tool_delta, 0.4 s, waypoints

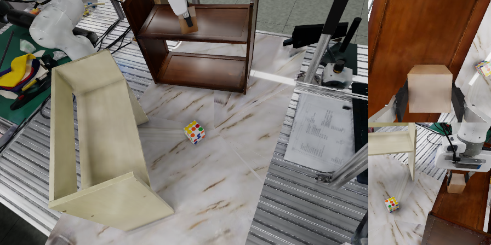R -64 459 705, 18 98 1, 6 0 -100, 59. Camera 771, -15 84 53, 98 18 0

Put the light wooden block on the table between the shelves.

R506563473503503489459
